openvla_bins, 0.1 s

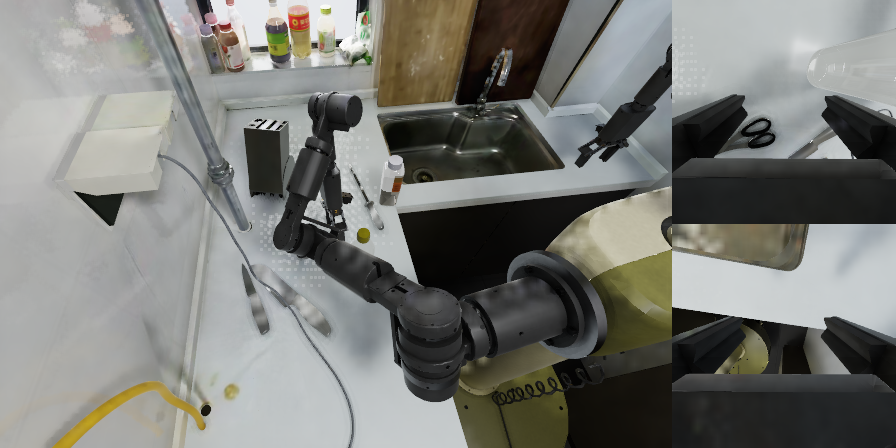R 810 -195 1012, 0 59 81, 96 -22 16, 78. L 0 26 870, 10 81 58, 28 54 -79, 78. Camera 1008, 0 -57 -82

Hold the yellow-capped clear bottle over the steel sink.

128 128 128 128 128 128 255 128 130 126 124 145 134 255
